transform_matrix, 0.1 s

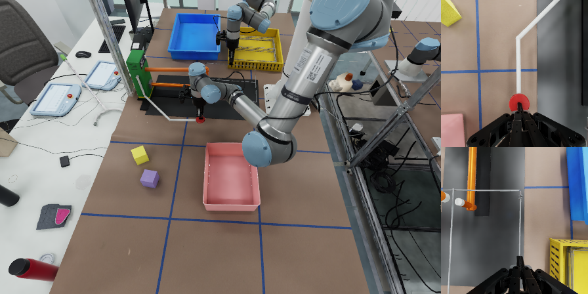R 350 -164 142, 1 0 -100, -3 -100 0, 4. L 507 255 82, 0 0 -100, -3 -100 0, 0. Camera 386 1100 1007, 1 -58 -82, -100 -4 2
right matrix: 1.000 -0.026 0.006 0.350 -0.026 -1.000 0.004 -0.164 0.006 -0.004 -1.000 0.142; gripper: 0.004
left matrix: 1.000 -0.025 -0.003 0.507 -0.025 -1.000 0.003 0.255 -0.003 -0.003 -1.000 0.082; gripper: 0.000

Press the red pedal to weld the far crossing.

right matrix: 1.000 -0.025 0.006 0.448 -0.025 -1.000 0.007 -0.166 0.005 -0.007 -1.000 0.144; gripper: 0.000
left matrix: 1.000 -0.026 -0.002 0.508 -0.026 -1.000 0.001 0.256 -0.002 -0.001 -1.000 0.086
